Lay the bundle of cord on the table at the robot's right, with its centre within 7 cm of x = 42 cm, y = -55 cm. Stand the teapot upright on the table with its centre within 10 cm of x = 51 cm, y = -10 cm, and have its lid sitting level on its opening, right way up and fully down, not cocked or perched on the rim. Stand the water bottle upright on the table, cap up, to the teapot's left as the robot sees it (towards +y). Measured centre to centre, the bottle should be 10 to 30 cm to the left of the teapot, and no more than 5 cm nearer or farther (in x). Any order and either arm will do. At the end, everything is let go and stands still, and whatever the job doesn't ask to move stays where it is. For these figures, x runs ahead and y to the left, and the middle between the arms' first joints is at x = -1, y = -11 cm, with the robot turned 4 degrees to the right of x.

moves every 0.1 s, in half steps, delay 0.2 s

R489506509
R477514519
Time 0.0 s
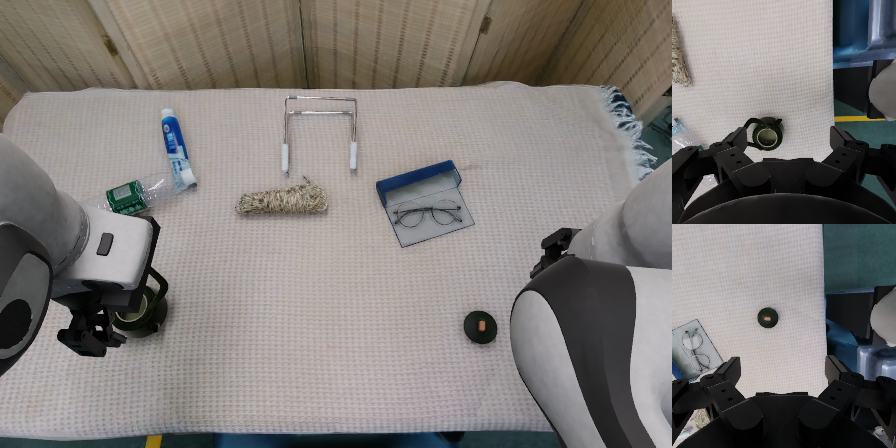C566 R561638282498600499490499400085e553553164 L433640286498600496493496400085e428553171

R459524533
R452530542
R450530546500498500500
R450530544
R450530542500498500500
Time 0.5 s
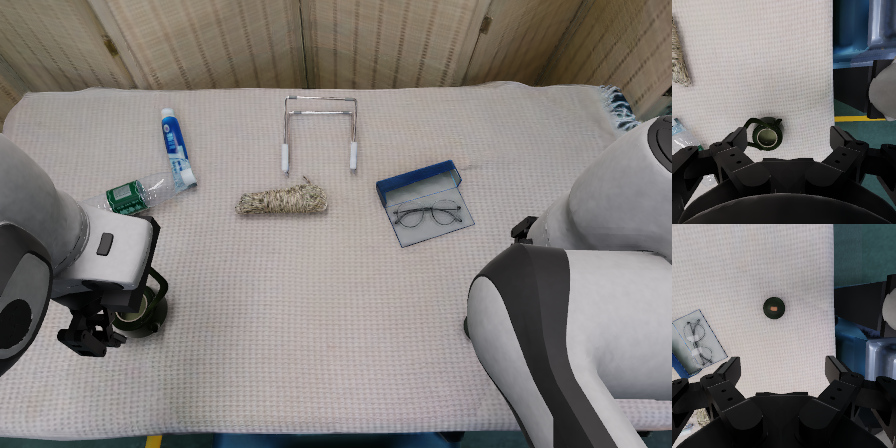C566 R554642287498600500490499400085e553550170 L433640286498600496493496400085e428553171

R450528542
R450530544500498500500
R450530544500496500500
R450530544
R450528544498498500500
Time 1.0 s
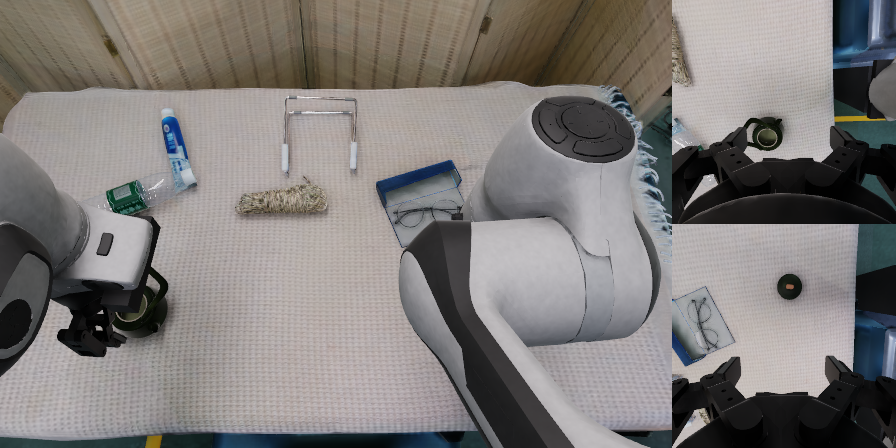C566 R540651299498600500493500400085e553546187 L433640286498600496493496400085e428553171

R450530544
R448530544500496500500
R450530544
R452530542
R452530544500498498500 L495512507
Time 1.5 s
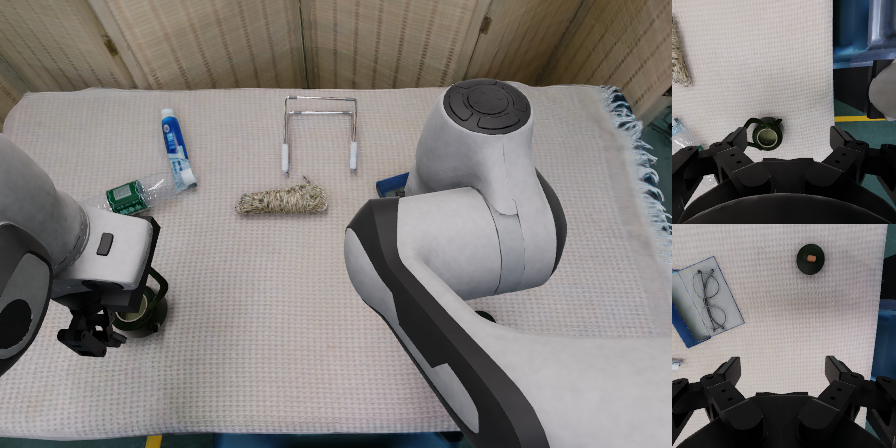C566 R528658309498600500496500400085e551545202 L433640286498600496493496400085e428553171

R452532544500496498500 L490522515500502500500
R450530544 L485538524500510500500
R450530544498498500500 L482544528500516500500
R452530544500496500500 L482544528500518498500
R450530544 L482544528502520498500
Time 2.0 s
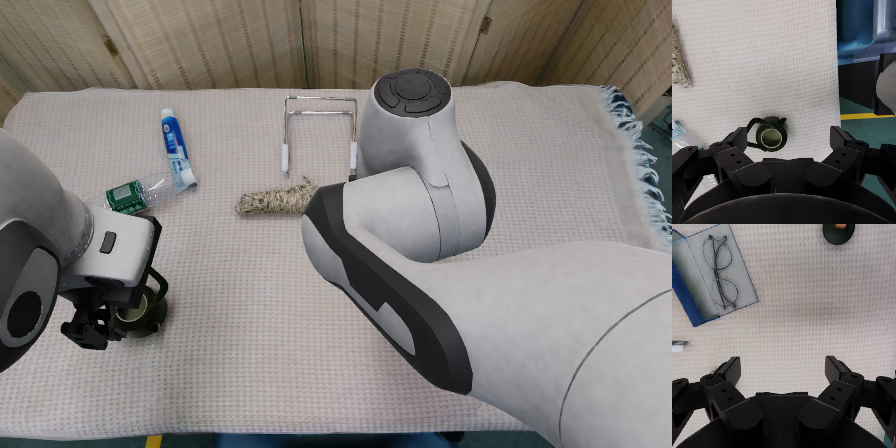C566 R514666320498600500499500400085e548548220 L431645289498600496489496401085e428551175

R450530542500498498500 L482542530502520498460
R450532544 L482544528502520500460
R450532544498496498500 L482544528500520500460
R452530542 L484544528500520498460
R452528542 L484542530500520498468
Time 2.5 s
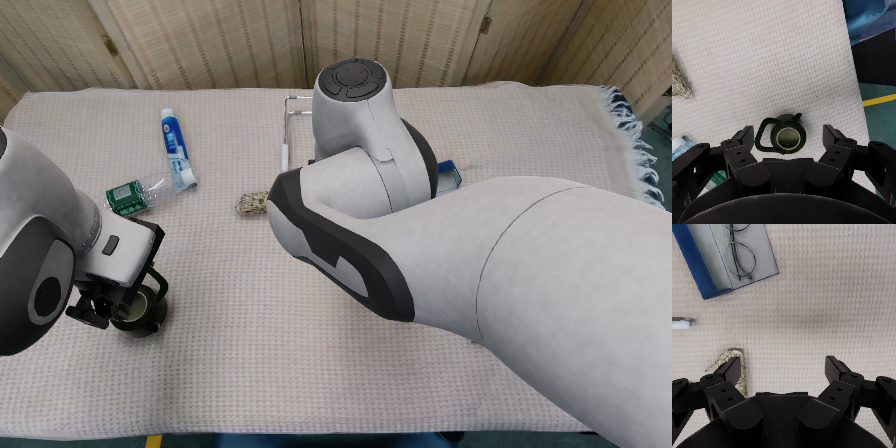C566 R501674331499600500502500400085e545554235 L427657296498600498471497404066e427547187

R450530544500498500500 L482542530502520498478
R452532544500496500500 L482542530502522500488
R452532544 L482544528500522500500
R452530542500498498500 L482544530500520500500
R452528542 L484542530500520498500
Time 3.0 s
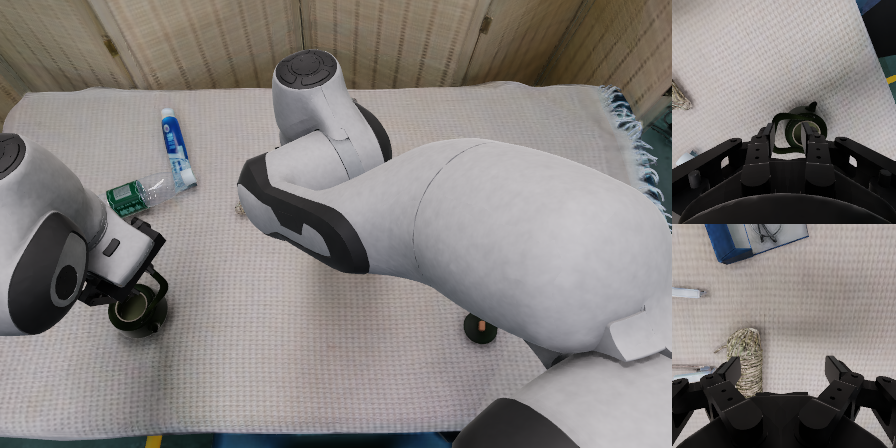C566 R489681342499600500504500400085e540563248 L422668303499600499453498412029e426545201

R472518527 L492524519500512498500
R479514522498498498500 L494520515500510498500
R481514522 L492522517502512498500
R478514517 L492522513500508498500
R482516516 L493520511500506500500
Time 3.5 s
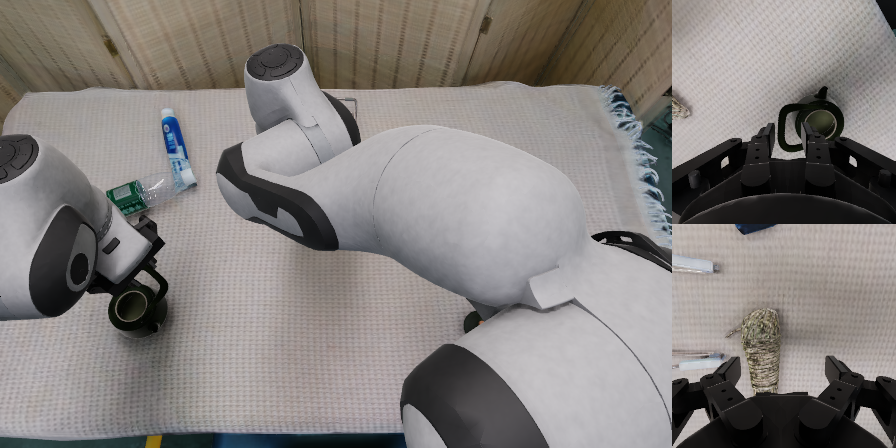C566 R480686349499600500506500400085e535572256 L419675308499600500441499419029e426545212

R488510515 L498512514500508500500
R488506513 L497512510
R489512511 L495516507
R491510509 L497512508500502500500
R493506509 L497510508
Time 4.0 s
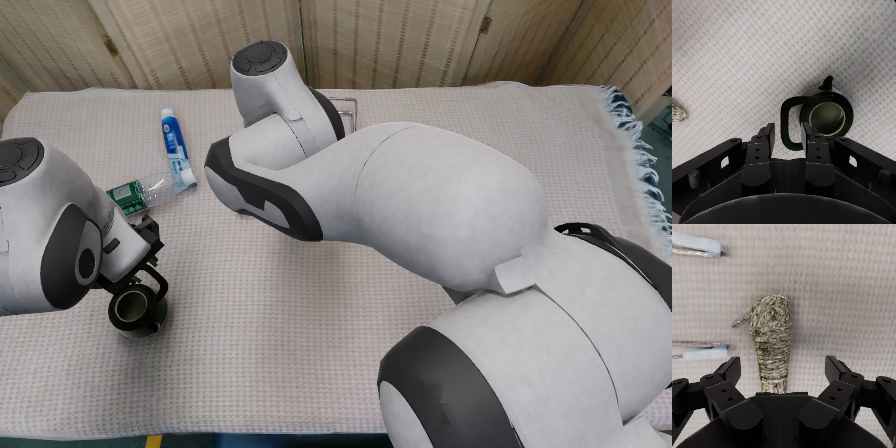C566 R476689353499600500506500400085e532577260 L417680311499600500437499422029e426546218

R493508507 L497510508
R493506507 L497508508500502498500
R493508507 L497510506
R493508509 L497512508
R493508509 L499510510
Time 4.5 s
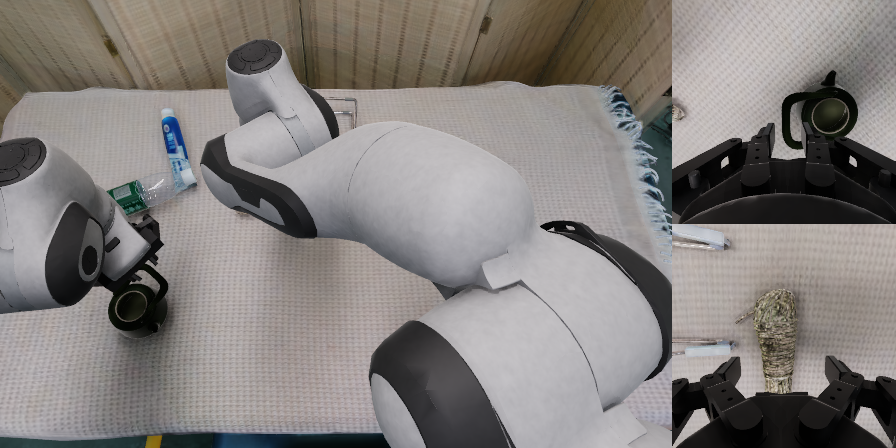C566 R474690355499600500506500400085e531579261 L416682312500600500436499423029e427546221

R493508507 L499508508
R496506503 L499506504
hold
hold
hold
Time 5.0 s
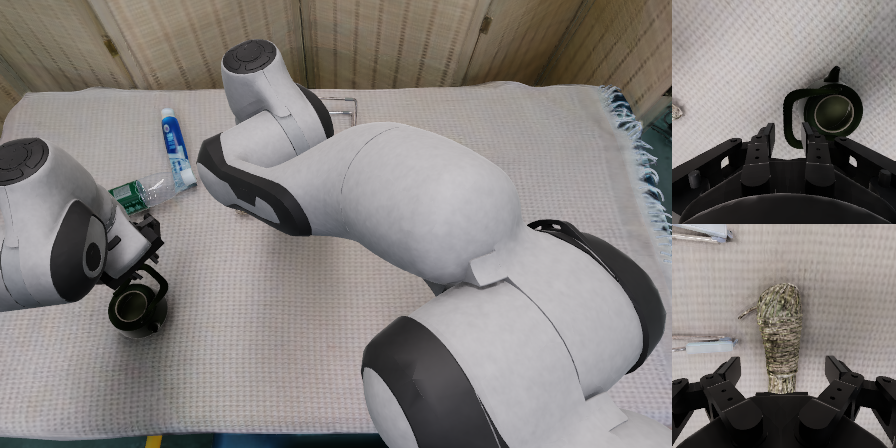C566 R472691356499600500506500400085e530581262 L416684314500600500436500423029e427547224

hold
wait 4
R500516502 L500514500
R498532502 L500528500
R498550504500498500500 L502538500
R497554506 L502538500
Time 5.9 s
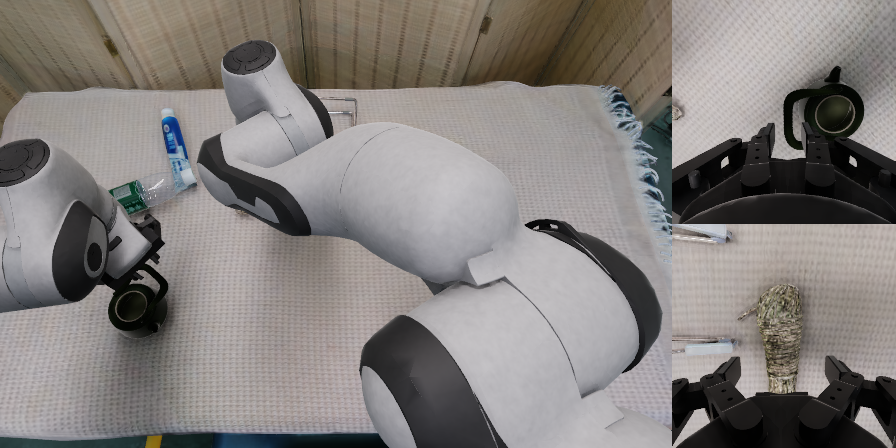C566 R472693356500600500506500400085e530582263 L416686314500600499436500423029e427547225

R497542506 L502528500
R499534504 L500524500
R500524500 L502520500
R500522500 L502522500
R498522502502500500460 L502518500502500500471
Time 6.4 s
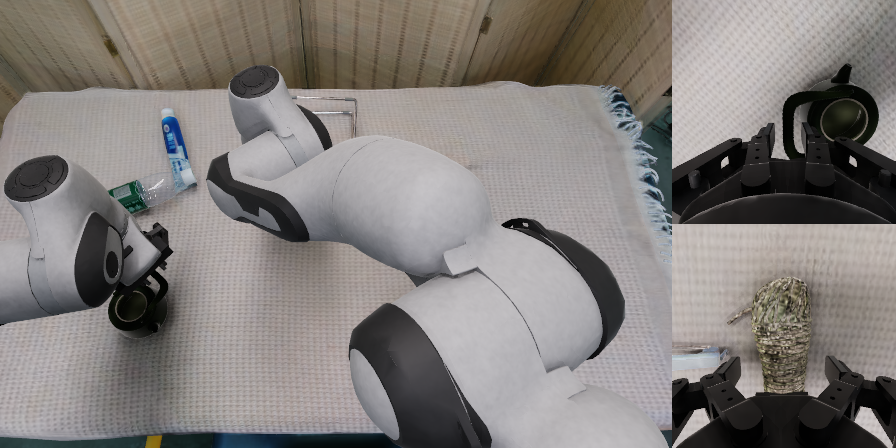C566 R472704357500600499507499400085e528588266 L416693314500600499436500423029e428549232

R498522502502500500460 L500512500502500500471
R500514502500500500460 L500502498500500500475
R500506500500500500460 L500500498500500500485
R500498502500500500460 L500500500500500500491
R500498498500498500460 L500500500500500500491
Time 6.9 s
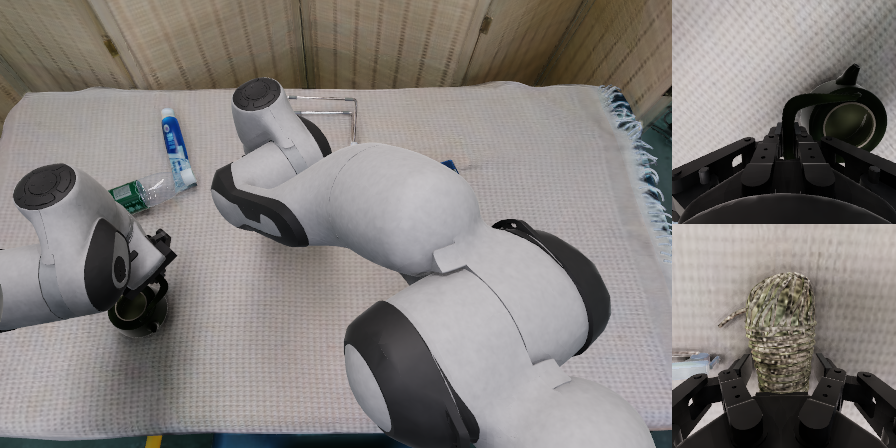C566 R472710357500600500507500400059e527591267 L416697314500600500436500423009e428550235

R500500498500500502460 L500486500500500500491
R500500498500500502460 L500474500
R500488498500500502460 L500454498
R500478498500500500460 L500442498
R500456498 L499448496
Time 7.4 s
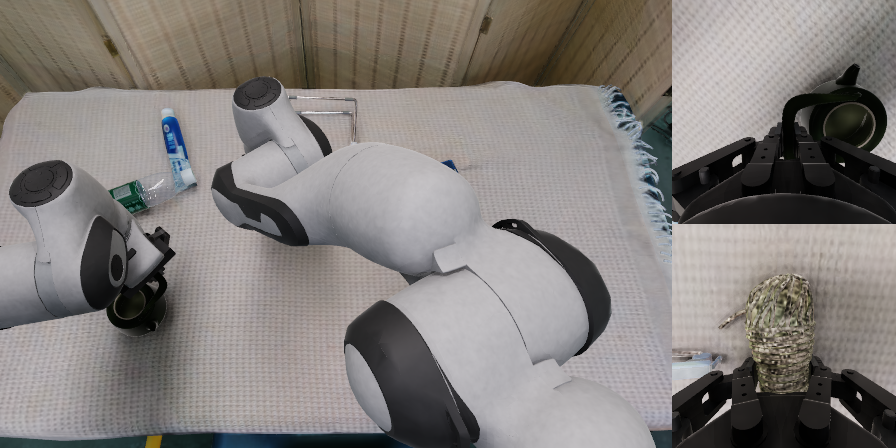C566 R472709357500600500507500400044e527591267 L416694314500600500436500423009e428550233

R500442498 L498458498
R500444498 L498480498
R500458498 L498492500
R500472500
R500478500
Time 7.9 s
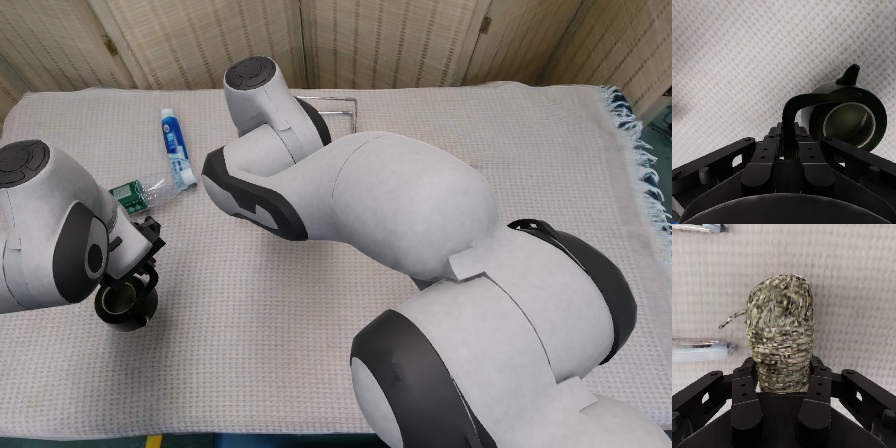C566 R472698357501600500507500400044e528585264 L416684314500600500436500423009e427547224

R500482500
R500486498
R500486498
R500482500
R500480500
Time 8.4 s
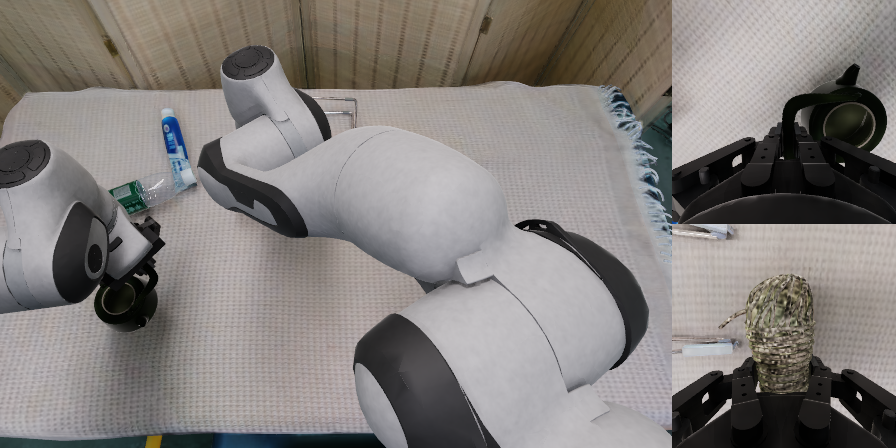C566 R472695357501600500507500400044e529584263 L416684314500600500436500423009e427547224

R500482500
R500488500
R500492500
hold
hold
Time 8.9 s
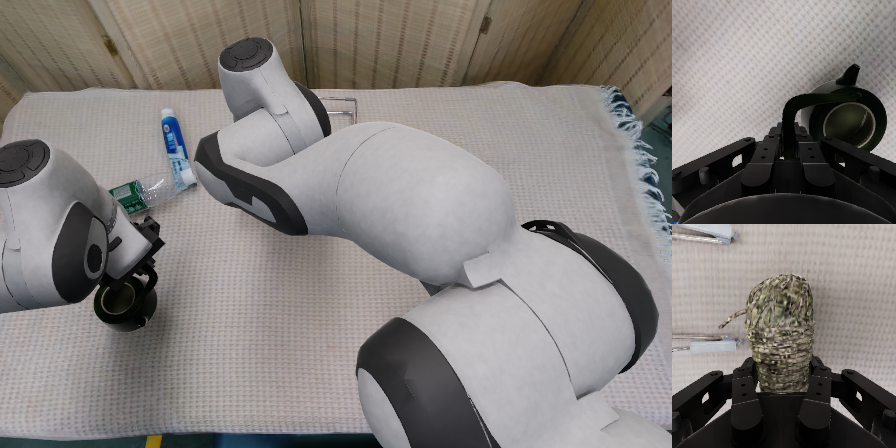C566 R472691357501600500507500400044e529582262 L416684314500600500436500423009e427547224

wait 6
R515500494
R530500490
R553500483500496500490
R563500480
R568500474500494502490
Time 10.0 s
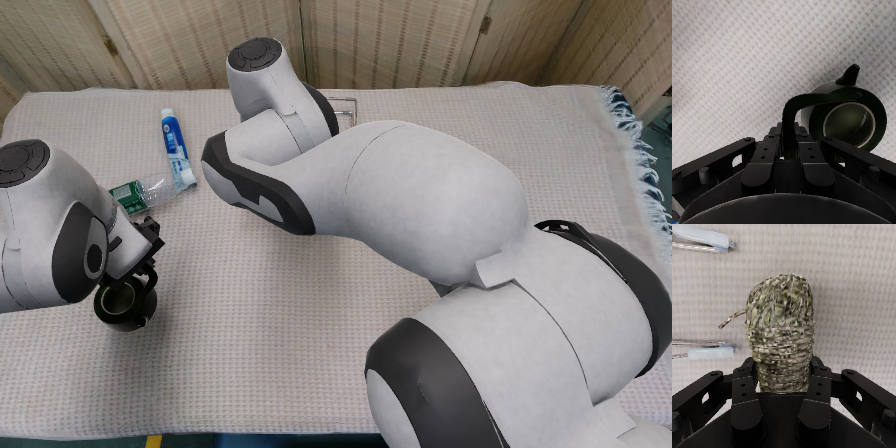C566 R476691356500600500508500400044e531579261 L416684314500600500436500423009e427547224

R566500474502490502490
R564500476502490500490
R564500476502490500490
R566500476500488500490
R568500476500488500490
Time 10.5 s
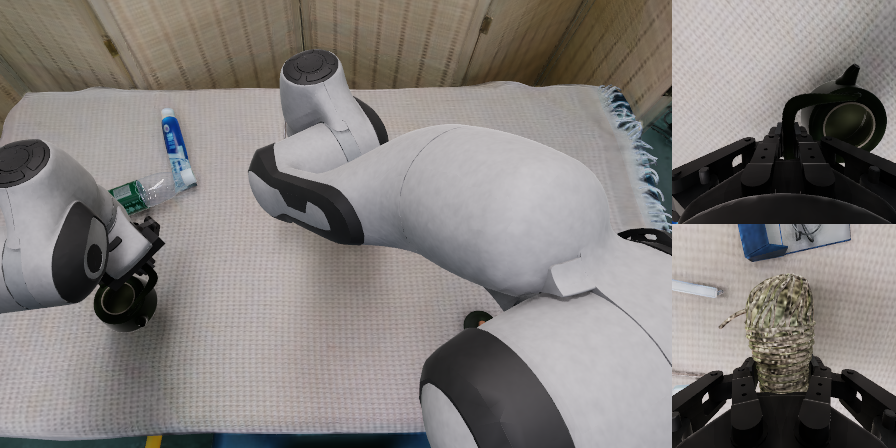C566 R492690350500600500514500401044e539571257 L416684314500600500436500423009e427547224

R566500476500488500490 L516500504
R561500478502488502490 L529500510
R564500476502488502490 L544500516
R568500476502488500490 L548500520
R566498476500490500490 L552502521
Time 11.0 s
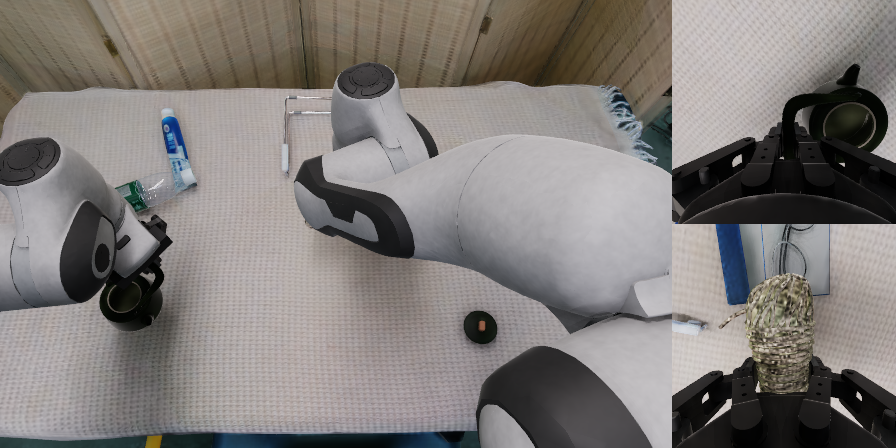C566 R510690344500600500526500404044e546564251 L420684315500600500436500423009e428547225

R563498478500490500490 L554502521
R565498478500488502490 L552502521
R565500478502488502490 L550502521
R564500476502488500490 L550502521
R564500476502488500490 L552502521
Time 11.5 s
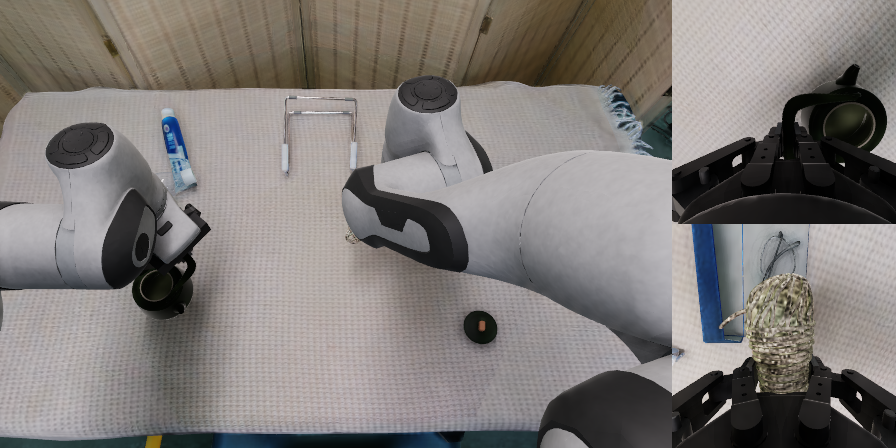C566 R526690339500600499535499406044e551560246 L431684319499600500436500423009e430548227

R566500476500488500490 L552502521
R567498478500490500490 L552502521
R565498480500490500490 L552502521
R563498478502488500490 L552502521
R565500478502488500490 L552502521
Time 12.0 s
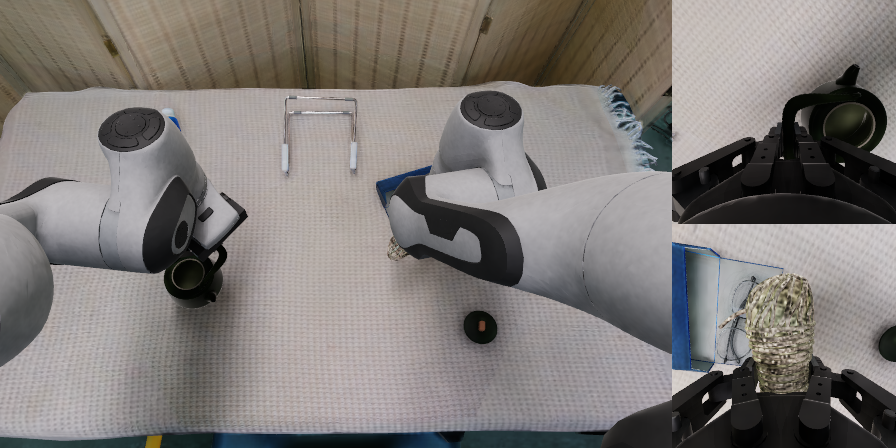C566 R545690332500600499546499411044e557556240 L446684324499600500436500423009e434549232

R568500476502488500490 L552502521
R565498478500488500490 L552504521
R565498478500490500490 L552504521
R567498478500490500490 L552506521
R565500478502488500490 L554506521
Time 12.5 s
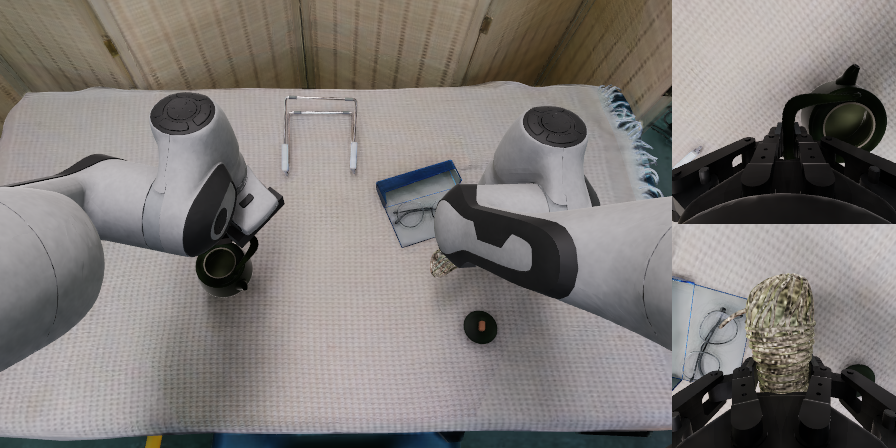C566 R561690327500600500555500416044e560554236 L457684329500600501436500423009e437551236

R565500478502488500490 L552508521
R565500478502488500490 L552508519
R567498478500490500490 L550508519
R567498478500492500490 L550508521
R565502478 L550510521
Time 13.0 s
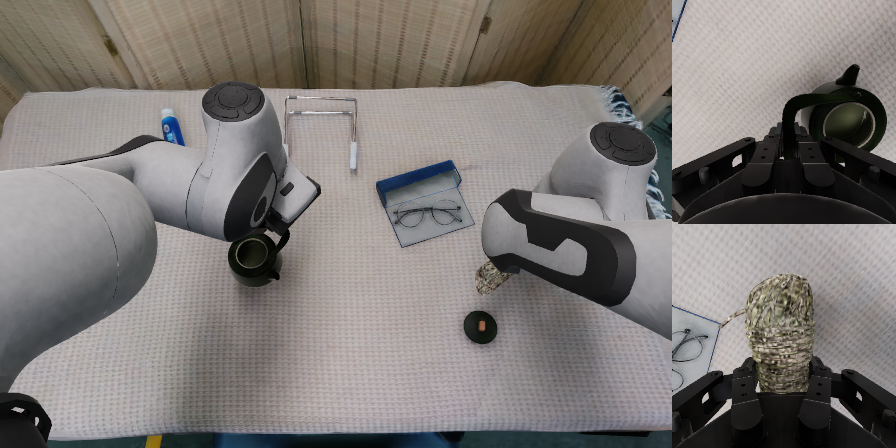C566 R580690321500600500564500423044e564553232 L472685334500600500436500423009e442555242

R563504478500498500490 L552512521
R557522481 L552512521
R550538486 L552512521
R525532495 L528508514
R514530500 L523510509
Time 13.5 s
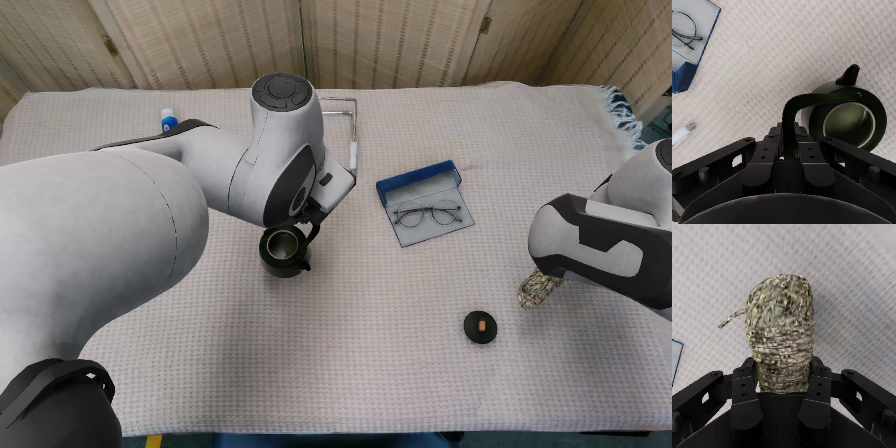C566 R596692315500600499567499425044e568553231 L485687339500600500436500423009e447559248

R508528501 L525512509
R508530499 L525512509
R510530501 L521516509
R506520503 L513516508
R504516502 L511512507
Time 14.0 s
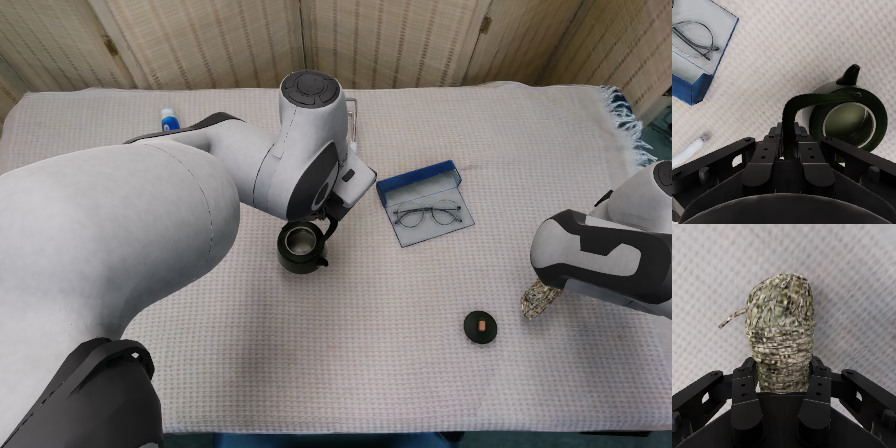C566 R599700314500600499567500425044e572556237 L492689341500600500436500423009e450562251

R504520501 L512514504
R504516502 L508514503
R504512502 L506514503
R502512502 L506516503
R502512502 L504514502
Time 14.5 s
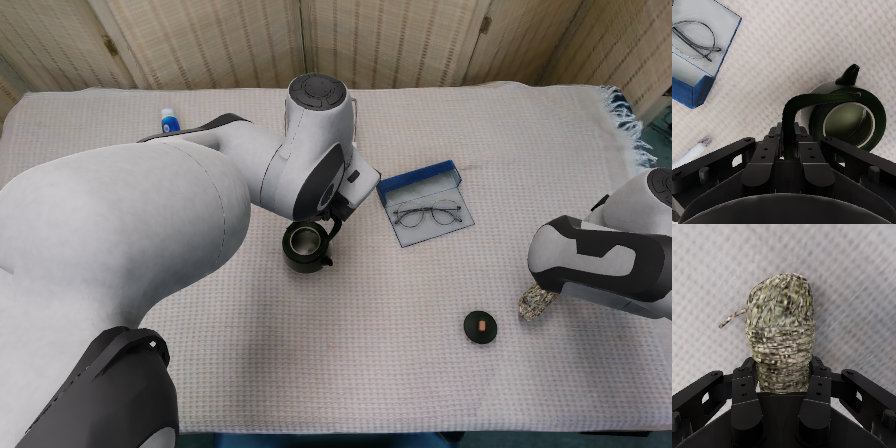C566 R600704314500600499567500426044e573558239 L494692342500600500436500423009e451564253

R502514502 L502512502
R504516502 L502514502
R504514502 L502516502
R502512502 L502514502
R502508502 L502510502
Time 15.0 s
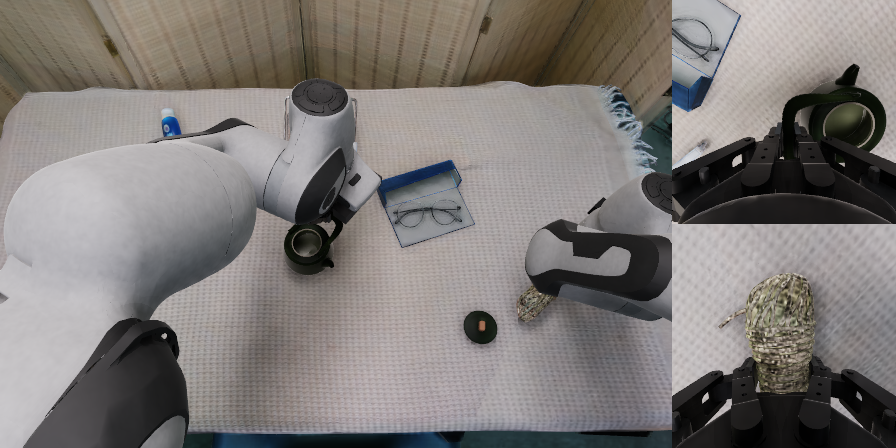C566 R600707314500600499567500426044e574559241 L494695342500600500436500423009e452565255

R501502504
R504502502
hold
hold
hold
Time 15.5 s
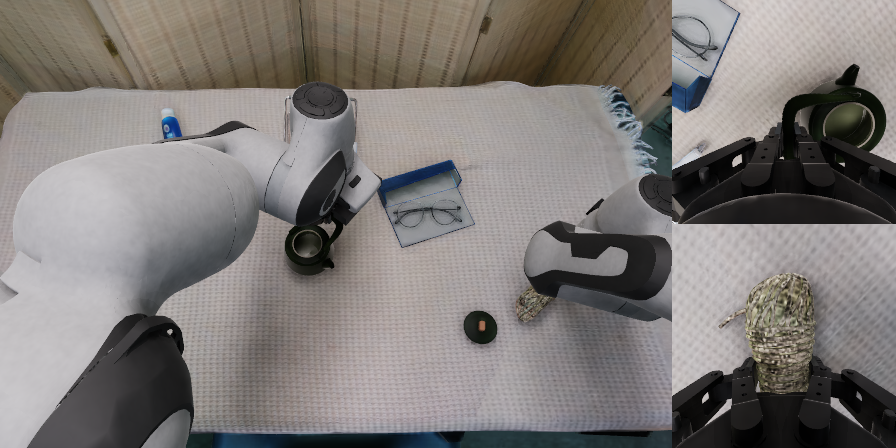C566 R600708314500600500567500425044e575560242 L494696342500600500436500423009e453566255

hold
hold
hold
L500498500500500500520
L500498500500500500520
L500492500500500500519
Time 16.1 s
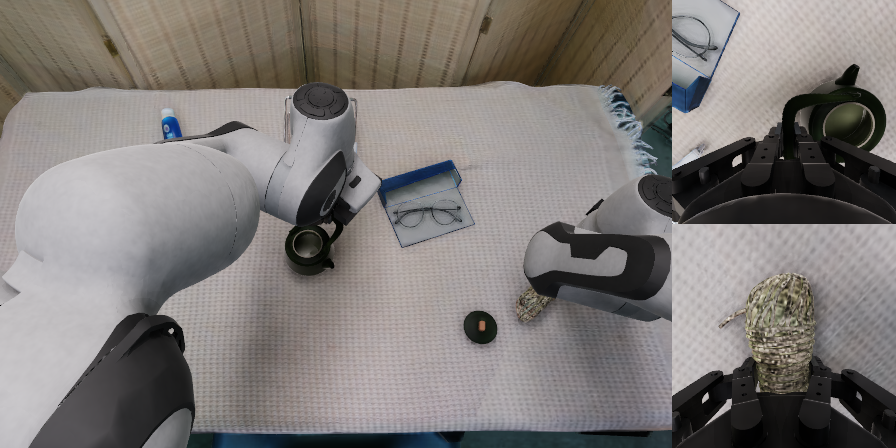C566 R600708314500600500567499425044e575560242 L494697342500600500436500423009e453566256

L498490498498500500509
L498466498
L498448498
L477444503500496502500
L457456507499492504500
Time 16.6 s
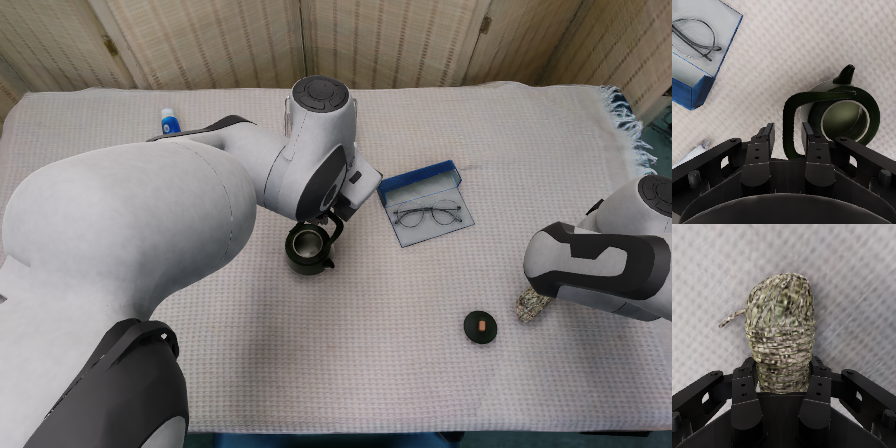C566 R600708314500600500567499425044e575560242 L494694343500600500436500423029e452565255

R500498500500498500540 L436480514501486508540
R500496500500498500540 L434488514503482510540
R498494500500500502540 L436494514502478512540
R498492500500500502534 L436498514502478512540
R498476498500500502525 L436500514502478514533
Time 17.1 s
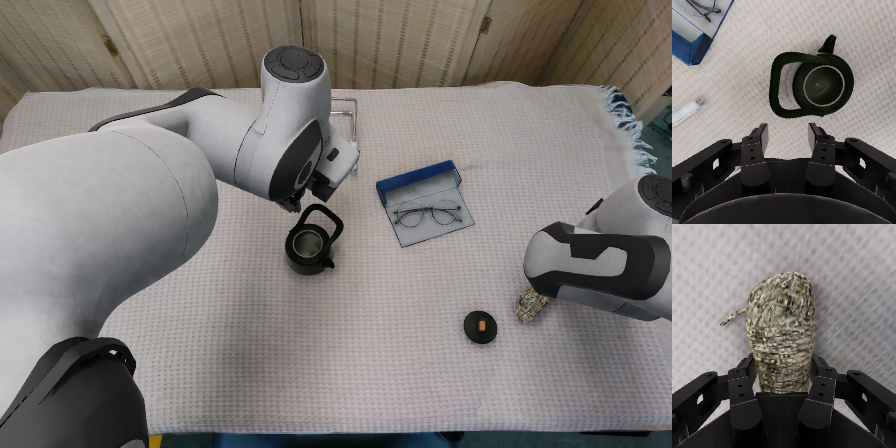C566 R600708314501600500567499426055e574560242 L481684346494600501446497416047e448561250

R498462498500500500516 L435502516502476514524
R499446496500500500508 L437504516502476514515
R495444495 L435504518502478512505
R485448490500494502500 L435504516502478512500
R478454483500490502500 L435502516502476512500
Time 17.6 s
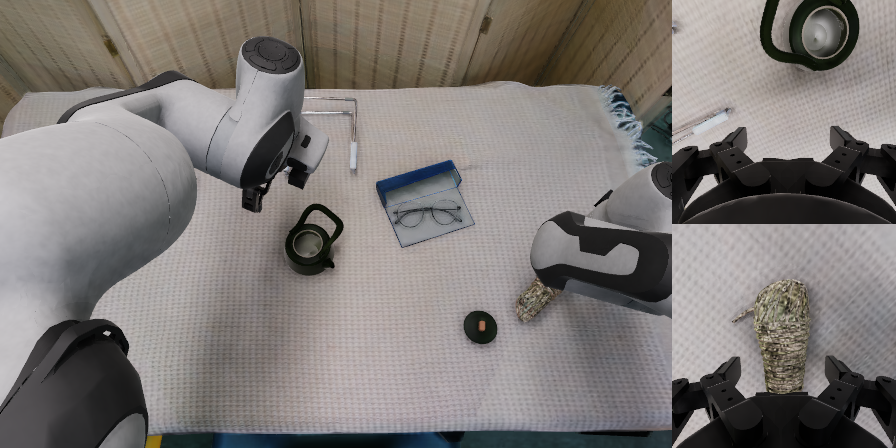C566 R600700315501600500567499426085e572556237 L464683350481598500467494406085e447561252

R465466475500484502460 L435502518502476514500
R457476470500478502460 L437504518502478514500
R452488468500474502460 L437504516502478514500
R452492468500474500460 L435504516502476512500
R453496470500476500466 L435504518500476512500
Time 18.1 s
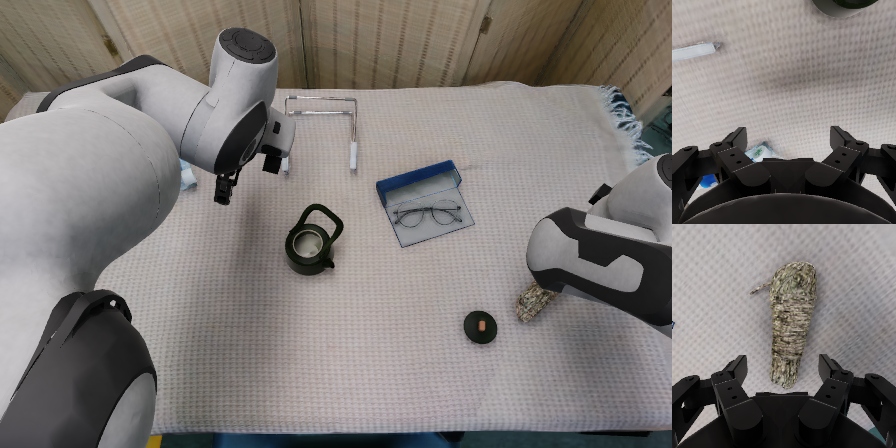C566 R593691310500600500577500436068e566551228 L447684354470595497489494401085e447563255

R451500470500476500475 L435504518500476512500
R454502468500476500484 L437506518502478514500
R454504468502476500493 L437506516502478514500
R453504470502474502500 L435508516502476514500
R453504470500474502500 L435510518500476512500
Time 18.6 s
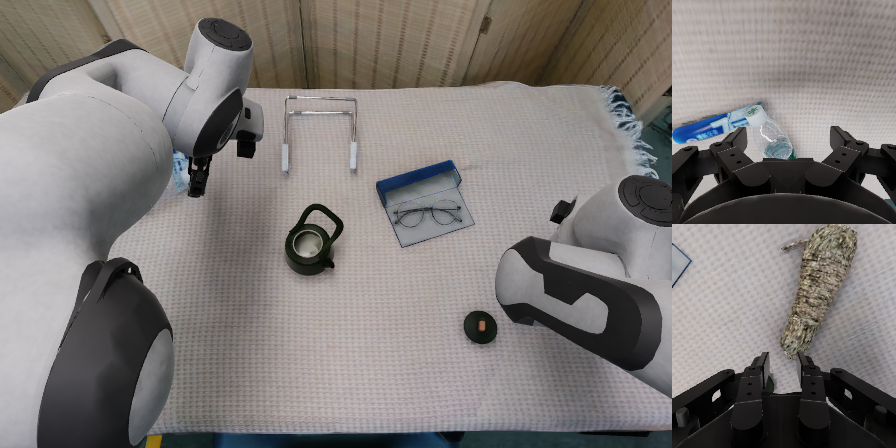C566 R581691303501600499589499455029e561548221 L430685359460591491512496401085e447568260

R472502480500486500500 L464508512501488506500
R476500483500490500500 L473508509499492504500
R476502483500486500500 L473506507501490504500
R476502485500488500500 L471506506499492504500
R479500487502492500500 L477508507500496502500
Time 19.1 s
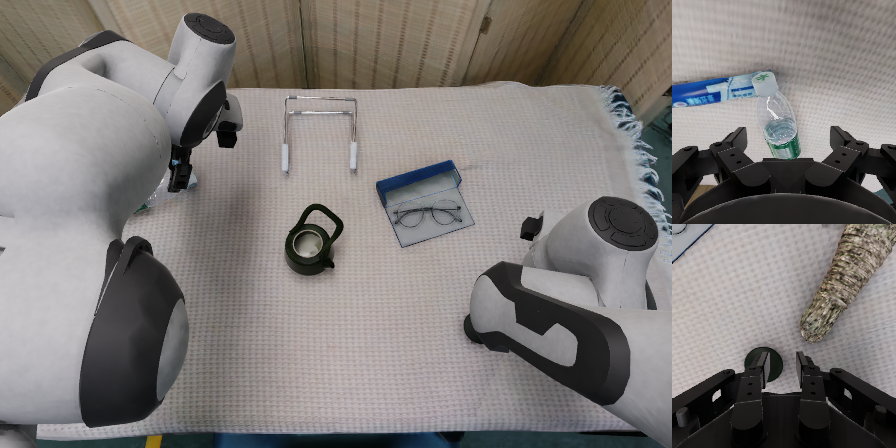C566 R572692297500600500596500471028e558547218 L418686362454588486527499404085e447573265

R484502486500490500500 L483508504500496502500
R485502488500492502500 L483506504
R485500490 L483508504
R489498491500496500500 L487506504500498500500
R491500489 L490504503
